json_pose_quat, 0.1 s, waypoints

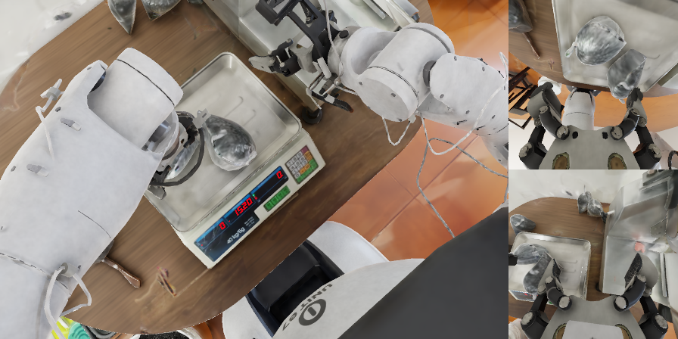R 457 -243 297, 82 12 -56, 17 -99 3, 120. L 414 11 240, -1 1 -100, 26 -97 -1, 120. Camera 225 -1 875, 14 -12 -98, -65 -76 0
{"right": {"position": [0.457, -0.243, 0.297], "rotation": [0.025, -0.879, -0.081, -0.469], "gripper": 0.120}, "left": {"position": [0.414, 0.011, 0.240], "rotation": [0.003, -0.992, -0.129, 0.004], "gripper": 0.120}}

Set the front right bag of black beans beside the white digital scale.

{"left": {"position": [0.424, 0.063, 0.233], "rotation": [0.015, -0.981, -0.193, 0.002]}}
